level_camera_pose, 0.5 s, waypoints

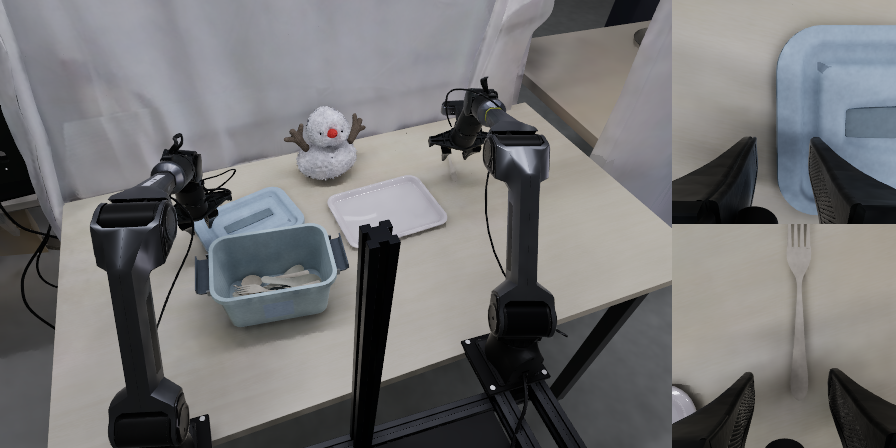R 307 767 984, -2 93 36, 100 0 7, 47. L -312 768 729, -11 97 22, 85 -2 52, 34. Camera 838, 0 72 69, 100 0 0
R577692496498593536600500507047 L422692432489597522585498552034

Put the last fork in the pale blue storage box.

R579707500499594535600499506048 L422692432489597522585498552035
